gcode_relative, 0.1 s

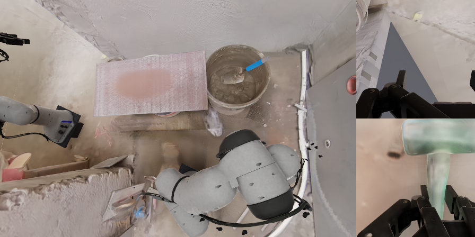R 231 -821 6, -14 -12 -98, -84 54 5, 30. L 349 532 501, 49 -1 -87, 0 100 -1, 88. Camera 225 -518 1149, 7 25 -97, 39 -90 -20

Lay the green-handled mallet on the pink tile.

T1 G91 G1 X3.8 Y6.9 Z16.8 A0.5 B-0.2 C1.2 S0.0
T2 G91 G1 X0.0 Y0.0 Z0.0 A0.0 B0.0 C0.0 S88.8
